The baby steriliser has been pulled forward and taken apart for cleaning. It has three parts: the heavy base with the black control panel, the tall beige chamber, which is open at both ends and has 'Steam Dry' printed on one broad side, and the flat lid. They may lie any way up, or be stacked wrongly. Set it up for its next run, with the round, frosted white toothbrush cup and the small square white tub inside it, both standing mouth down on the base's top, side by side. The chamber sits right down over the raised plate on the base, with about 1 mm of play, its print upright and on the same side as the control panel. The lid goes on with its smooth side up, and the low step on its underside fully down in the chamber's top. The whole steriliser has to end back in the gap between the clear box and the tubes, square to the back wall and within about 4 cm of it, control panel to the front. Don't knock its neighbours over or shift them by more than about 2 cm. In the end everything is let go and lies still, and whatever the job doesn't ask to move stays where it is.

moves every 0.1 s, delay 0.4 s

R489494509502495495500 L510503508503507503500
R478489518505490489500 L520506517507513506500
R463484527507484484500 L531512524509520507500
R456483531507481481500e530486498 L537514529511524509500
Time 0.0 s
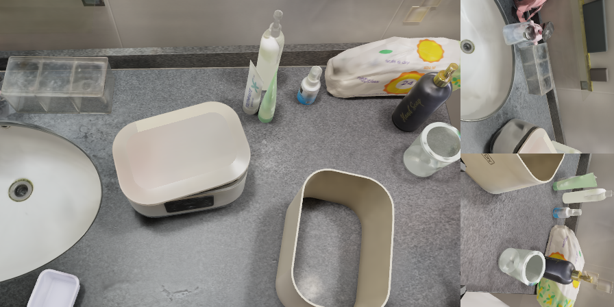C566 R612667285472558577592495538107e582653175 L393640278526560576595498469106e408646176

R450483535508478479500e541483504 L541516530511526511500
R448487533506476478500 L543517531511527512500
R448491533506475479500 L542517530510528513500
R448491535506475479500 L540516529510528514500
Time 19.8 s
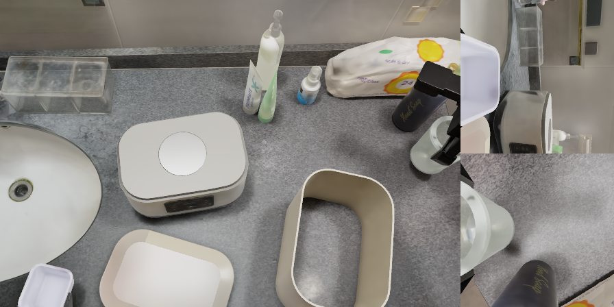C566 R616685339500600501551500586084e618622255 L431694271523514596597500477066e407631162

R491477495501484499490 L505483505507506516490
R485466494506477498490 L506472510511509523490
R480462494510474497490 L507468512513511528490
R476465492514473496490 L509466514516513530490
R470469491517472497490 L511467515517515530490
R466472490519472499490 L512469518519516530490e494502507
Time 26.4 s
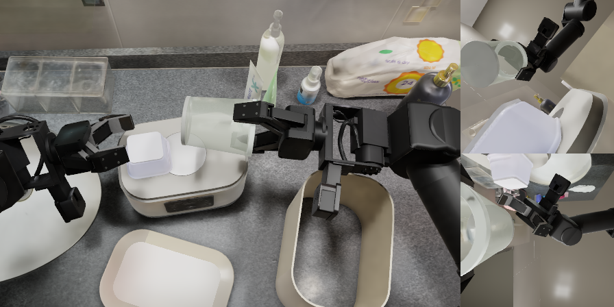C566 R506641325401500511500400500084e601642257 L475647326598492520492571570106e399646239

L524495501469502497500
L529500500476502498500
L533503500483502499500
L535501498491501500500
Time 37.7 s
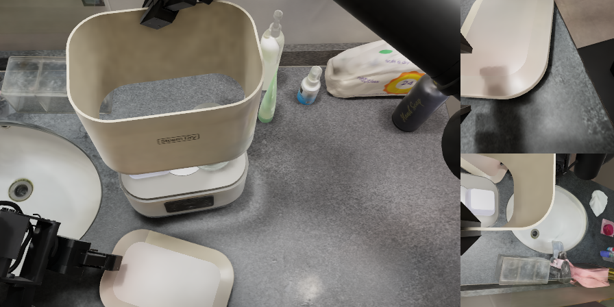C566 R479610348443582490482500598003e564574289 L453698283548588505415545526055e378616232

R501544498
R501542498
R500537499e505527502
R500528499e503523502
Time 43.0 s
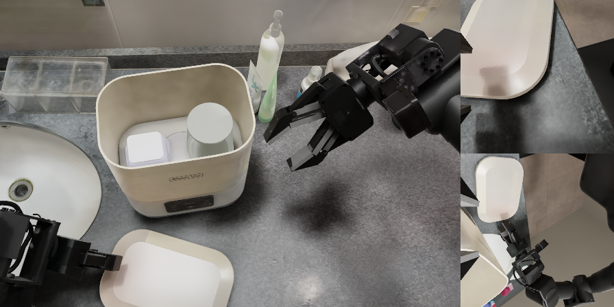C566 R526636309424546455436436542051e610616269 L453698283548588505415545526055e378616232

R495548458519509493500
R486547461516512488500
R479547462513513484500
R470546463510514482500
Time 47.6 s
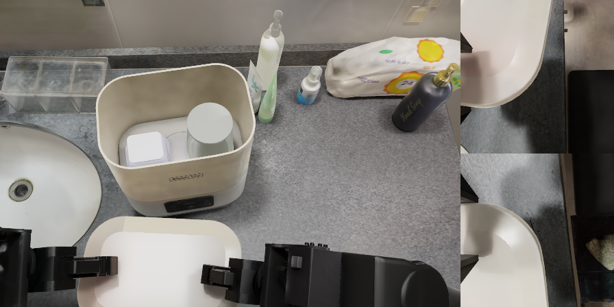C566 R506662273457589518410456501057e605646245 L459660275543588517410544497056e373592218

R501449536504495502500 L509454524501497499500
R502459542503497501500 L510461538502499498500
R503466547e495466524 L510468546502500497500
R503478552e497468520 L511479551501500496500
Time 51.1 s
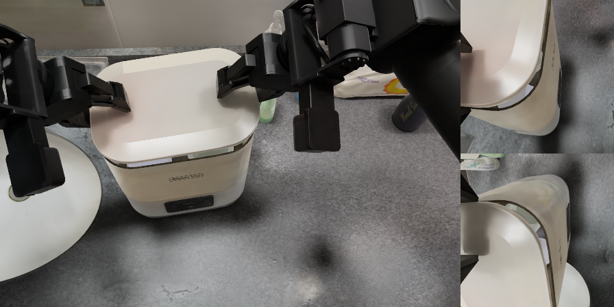C566 R510632334454588513412456484057e591612283 L464632325540588526412545483056e391616259

R496504497 L502505498
R496505497 L503505498
R496503497 L503502498
R496501497 L503500498e498496500
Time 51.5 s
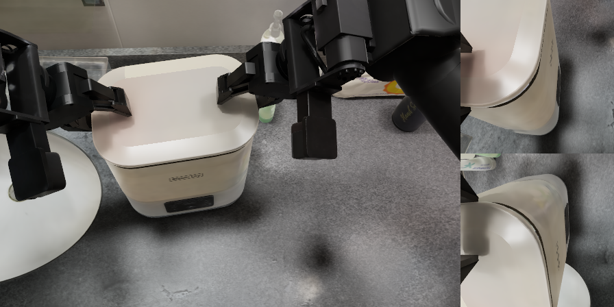C566 R510634333453587514412455485057e593612282 L464634325540588525412545484056e390615258

R496500497 L502499499
R496500497 L502498499
R496500497 L503498499
R496500497 L503498499
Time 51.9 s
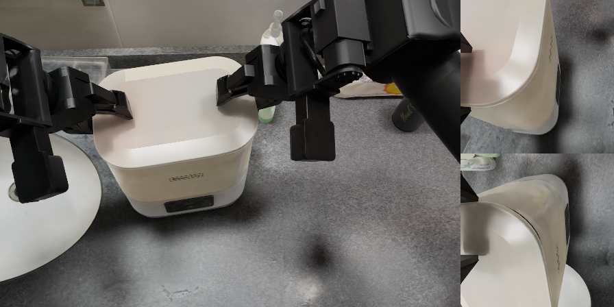C566 R510636333453587514412455485057e593613281 L464637325540588525412544483056e390616257

R496500497 L503498499
R496500497 L502498499
R496500497 L502498499
R496500497 L503498499
R496500497 L503498499
R496500497 L503498499
R496500497 L503498499
R498500497 L500498498
R500500498 L498498498
R503502498 L496500498
R506503500 L494502498
R507506501 L493505499
R506507501 L494506499
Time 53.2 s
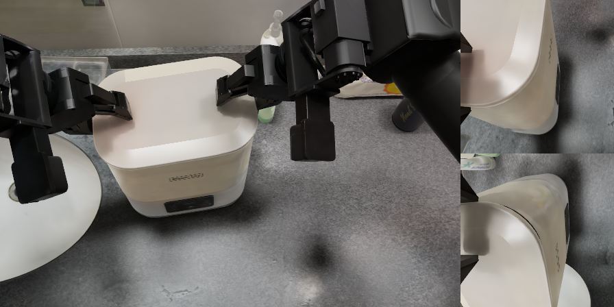C566 R510635333453587513412455484057e594613281 L464636325540588525412545484056e389615257

R506507501 L494505500
R505504501 L495503500
R506498502 L494497500
R507493502 L493492500
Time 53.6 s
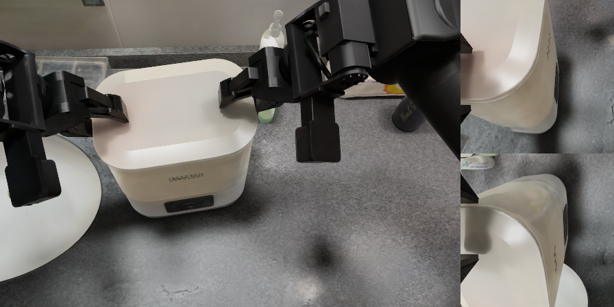C566 R511637333452587513413454483056e594613281 L463637324541588525412546485055e388615255

R508488502 L493487500
R507484503 L493486500
R505489504 L494491501
R504495503 L496496501
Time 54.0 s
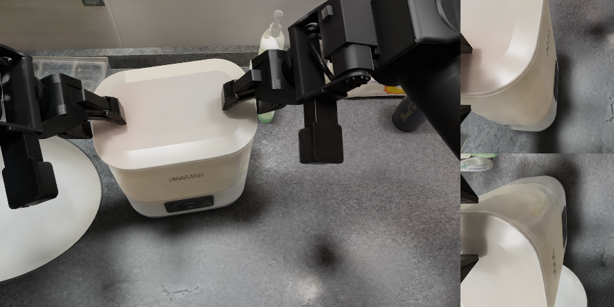C566 R512637333452587512413454484056e595613280 L461637324541588525412546484055e387614255

R503498502 L497499500
R503498502 L498499500
R502498502 L498499500
R502498502 L498499500
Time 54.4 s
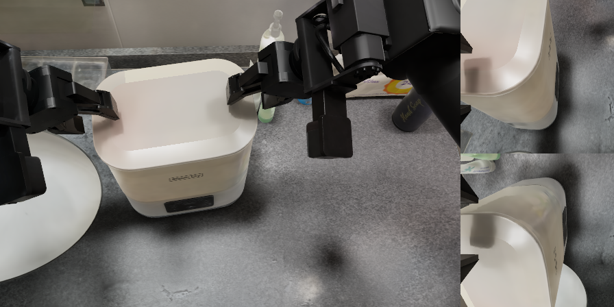C566 R513634333452587512413454484056e595612281 L460634323541588525412546484055e387613255

R502498502
R502499501
hold
hold
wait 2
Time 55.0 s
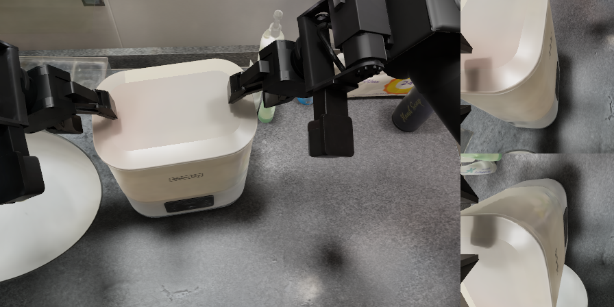C566 R514633333452587513413454484056e596612280 L459633323541588525412545484055e387613254

R512501497497506504500 L488501498498493496500
R525502494493512508500 L476503495496487492500
R537510490489519512500 L465509492493481487500
R539515487486522514500 L463513490491477484500
R538524485485524515500 L463521489490474484500
R534530485484526516500 L468527487490474483500
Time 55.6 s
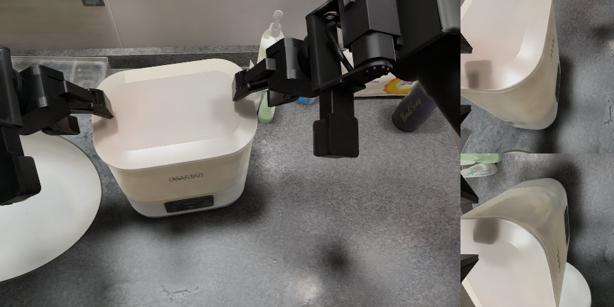C566 R519632333448585514414449493056e602613275 L455633323544586527417550475055e383610247

R528537483483526516500 L474536485489475483500
R523541483484525515500e525506448 L478542484488474483500
R516546482484525515500e519504453 L485546483488474482500
R512548482483525516500 L489547483488475482500
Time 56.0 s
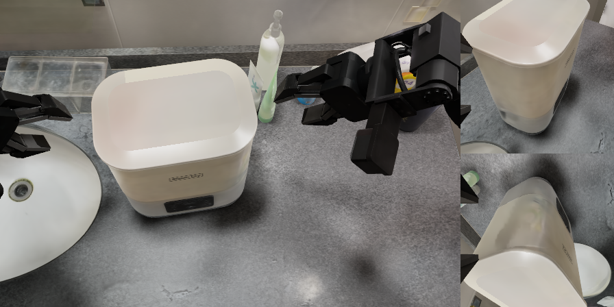C566 R532637330437576517429435527056e616616261 L444637320554576535443564449055e375601229

R507549481483525516500 L496547483488475482500
R503548482483525515500 L500546484489474482500e501495501
R497548481482524515500 L507545483489475482500e500504505
R493548481483524516500 L510547482488475482500
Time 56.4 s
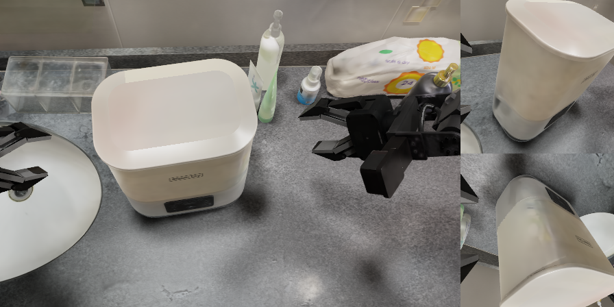C566 R540650326429564527462431562056e627617242 L437650315559565548486567427055e373588216

R487549480483524516500 L518545482489475480500
R482548480482525516500 L522544482489475480500
R474545481483525517500e485540484 L528543482489475481500
R470543481484524517500e478548482 L533541482489475481500
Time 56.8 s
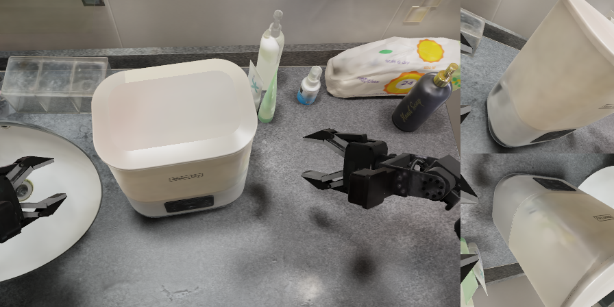C566 R541666322427555541504444582056e630616232 L437667311554556563532555423055e373588215

R464539481484524517500 L541538482490476481500
R460536483484523516500 L544536483490477481500
R459530484487518513500 L542529485491481484500
R464526486489515511500 L536524488493484487500
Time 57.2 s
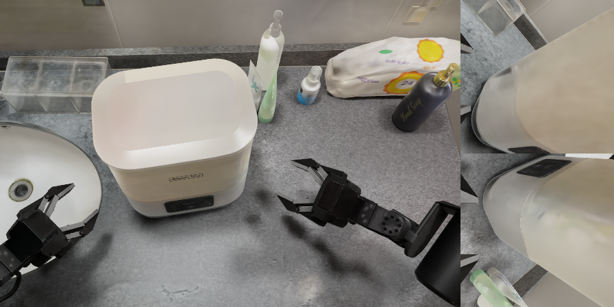C566 R534682318433550556546468583056e626627227 L445683307543550575572531438055e373602219

R480516491493508506500 L521513493497492493500e514531494
R493509492496502502500e490509492 L508507495498498498500e505512493
R501505496e497503494 L498502500
R500504496
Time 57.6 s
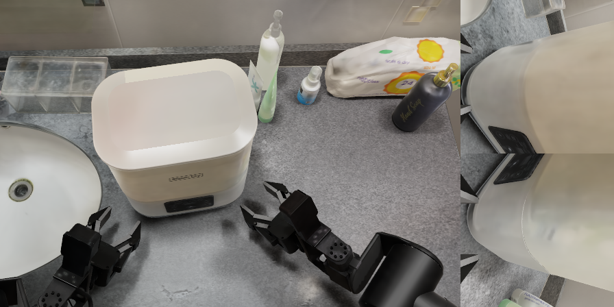C566 R519695313443548567575497566056e614646221 L463696302529549582594503465055e379625221

R499504496
R499504496 L501501498
R499503496
R500502498
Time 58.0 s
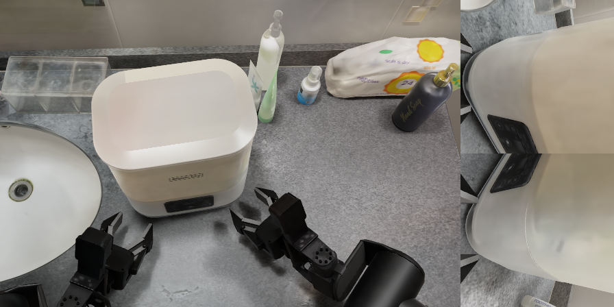C566 R517696312444549566576499565056e610650219 L465697301529550582594501467055e382630220

hold
hold
hold
R497504503 L502503505
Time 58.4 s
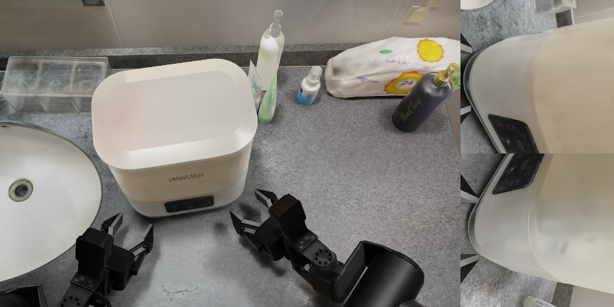C566 R517697311444550566576500565056e610650218 L465697301529550582594500467055e382631220

R494506507 L504506509
R491507512 L504507514
R491505516 L505507516
R492504515 L503505516
R494502515 L501503516501501499500
R496499517501501500500 L498501518
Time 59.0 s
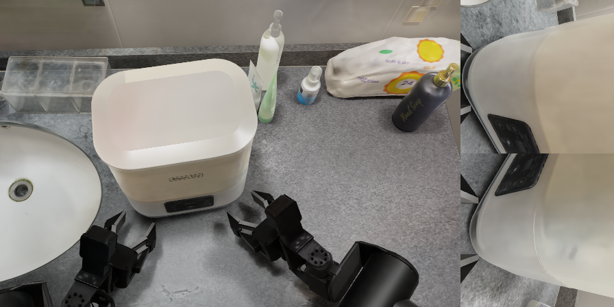C566 R515700312444550565576501565056e608652219 L466699303529551581594500467055e383632221

R497498519501502499500 L496500521501501500500
R496497523502502499500 L495498526501502501500
R496496525502502500500 L494497529
R495496528501503500500 L493496532501502500500
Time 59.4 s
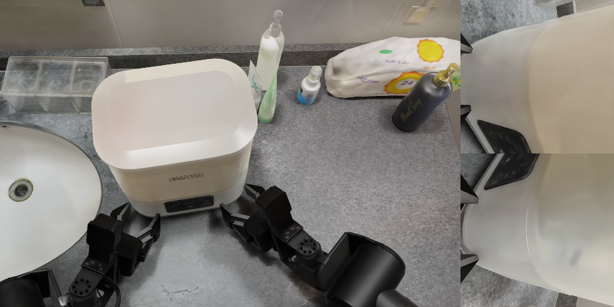C566 R512702317444550566576501564056e603655223 L467702309530550581594499465055e385636224

R495495530501503500500e481509515 L493496534
R495495532501503500500 L493496536501502500500e507507507
R496494533501503501500 L494496536501502500500e508508507
R496494533502503501500 L493496536502502499500
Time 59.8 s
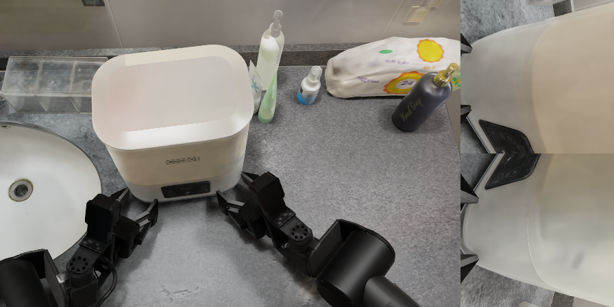C566 R510702323446551567578500562056e599657226 L466702317532551580593500463055e386636226

R495494533502503500500 L494497535501502499500
R496494533502503500500 L494496536501502500500
R496493533501503500500 L494495536501502500500
R496494532 L494495535501502500500
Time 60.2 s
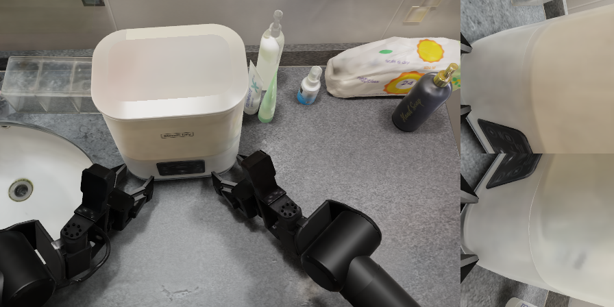C566 R508703334449551569581501559056e591660232 L463702329535551579591500459055e389638230

R496493532502502500500 L495496535
R498493530e484499518 L496495532502501500500e513508513
R498493527502502500500 L496495529e513507511
R499494524 L497496524
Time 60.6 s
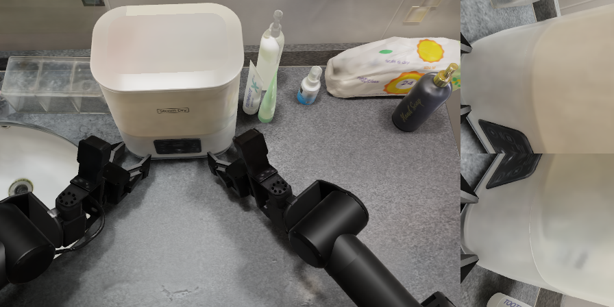C566 R505703346452551571583501556056e584661240 L460702343539551577589500455055e393640237

R500494522 L498497520
R501494519 L499497516
R501493516 L499497513
R501493511 L499497508
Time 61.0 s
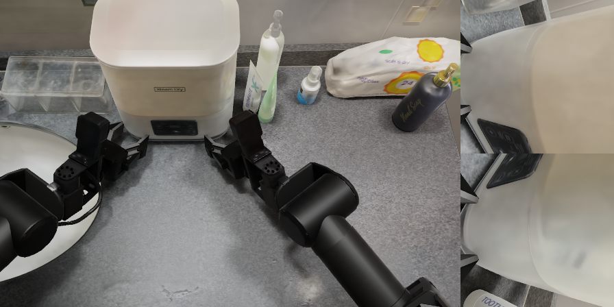C566 R504703355453551573584500554056e578661245 L459702353540550577589500454055e397643241

R501494507e503496507 L499497504
R501494505e504496506 L499497502
R501494505 L499498502
R501494505 L499498502
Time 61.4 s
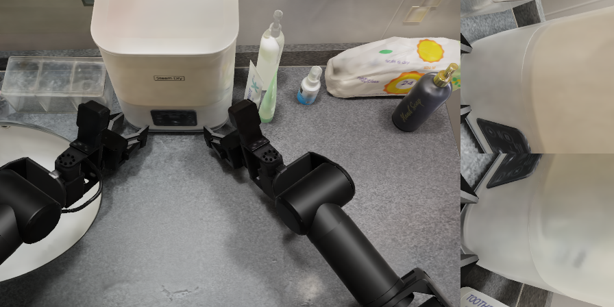C566 R504703359454551573584500554056e576660248 L459702357540550577589500454055e399643244

R501494505 L499498502
R501494504 L499498502
R501496503 L499498501
R501497502
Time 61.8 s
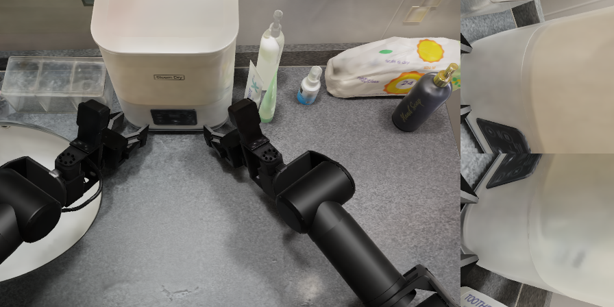C566 R504703359454550573584500554056e577659250 L459702358539550577589500454055e399643244

R500498502
hold
hold
hold
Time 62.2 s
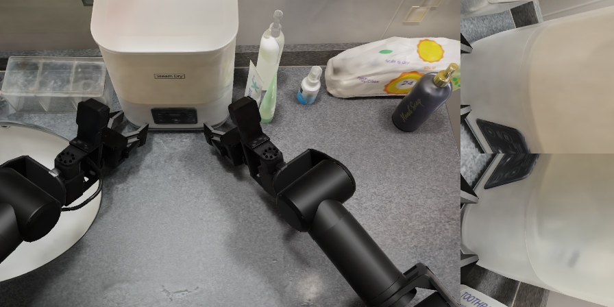C566 R504702360454550573584500554056e577659250 L458701358539550577589500454055e399643244

hold
R502497494 L498497494
R505493488 L495494489
R508491475 L492490477
R509494464 L492487468
R508490456 L492484460
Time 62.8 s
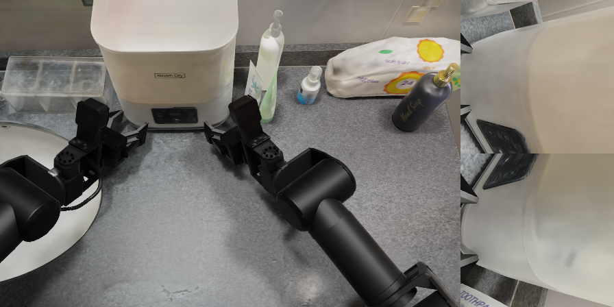C566 R504700360454549574584499554056e579659249 L458700358540549577589501454055e397642243

R508488452 L493482456
R506489456 L494484460
R505492462 L496487466
R503499477 L498494480e492492486
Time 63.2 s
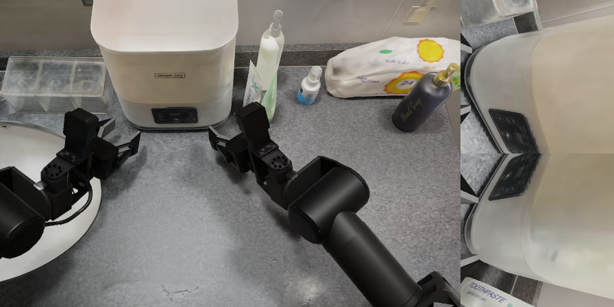C566 R507693350454548574585499553056e585659243 L455694347539549578589501455055e390637236

R501505488 L500500492e499501492
R501507494 L500503498
R501507495 L501502498
R501507495 L501502499
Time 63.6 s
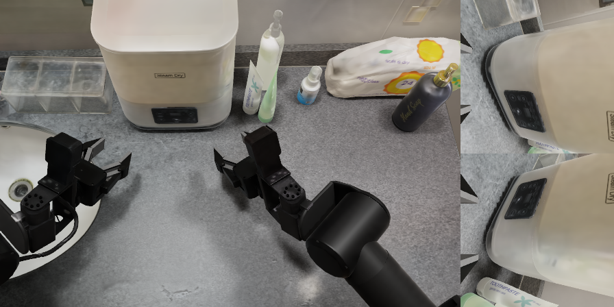C566 R510687337453548574584499553056e591659235 L453688334539549578589501454055e383630229

R501507495 L501502499
R501505496
R500503498
hold
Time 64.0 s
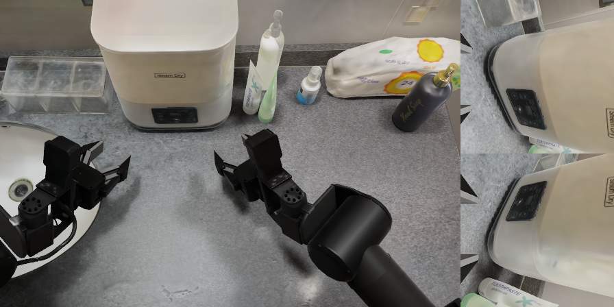C566 R510687337454548574585499553056e592660234 L453688334539549578589501454055e383630228

hold
hold
hold
hold
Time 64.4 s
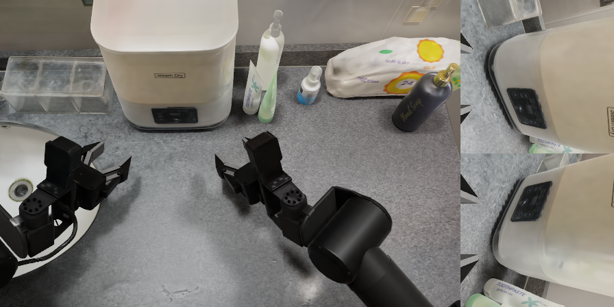C566 R510688336454549574585499553056e592660233 L454688334540549577589500454055e383630228

hold
hold
hold
hold
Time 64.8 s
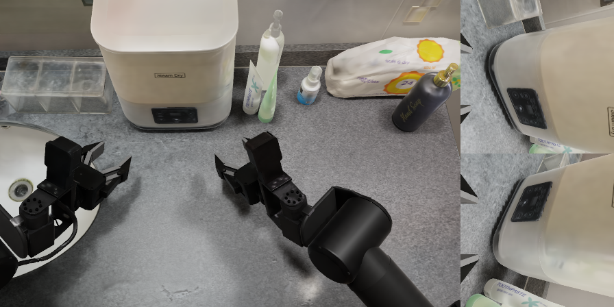C566 R510688336454549574584500554056e592660233 L454689334540550577589501454055e383630228

hold
hold
hold
hold
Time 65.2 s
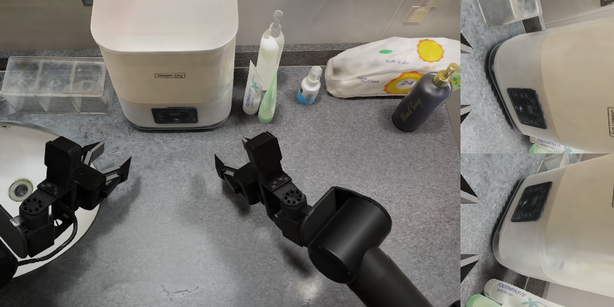C566 R510689336454549574584500554056e592660233 L454689334539550577589501454055e383630228

done
